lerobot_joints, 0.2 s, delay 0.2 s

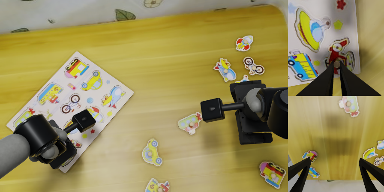R joints -53 74 -75 -141 -6 58 -58, 292 -188 137, -5 0 -100, 100 -2 -5, 89. L joints -37 70 -69 -122 32 60 -14, 283 253 22, 0 0 -100, -84 -55 0, 11. Camera 128 55 869, 31 -3 -95, -9 -100 0
{"right_j1.pos": -53.3, "right_j2.pos": 74.2, "right_j3.pos": -75.0, "right_j4.pos": -140.8, "right_j5.pos": -5.6, "right_j6.pos": 57.7, "right_j7.pos": -58.1, "right_grip.pos": 99, "left_j1.pos": -37.5, "left_j2.pos": 69.9, "left_j3.pos": -69.3, "left_j4.pos": -121.9, "left_j5.pos": 32.4, "left_j6.pos": 60.4, "left_j7.pos": -13.7, "left_grip.pos": 12}

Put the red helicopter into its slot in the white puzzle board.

{"right_j1.pos": -53.3, "right_j2.pos": 74.2, "right_j3.pos": -75.0, "right_j4.pos": -140.8, "right_j5.pos": -5.6, "right_j6.pos": 57.7, "right_j7.pos": -58.1, "right_grip.pos": 99, "left_j1.pos": -37.3, "left_j2.pos": 69.9, "left_j3.pos": -69.4, "left_j4.pos": -121.9, "left_j5.pos": 31.6, "left_j6.pos": 59.8, "left_j7.pos": -14.2, "left_grip.pos": 23}
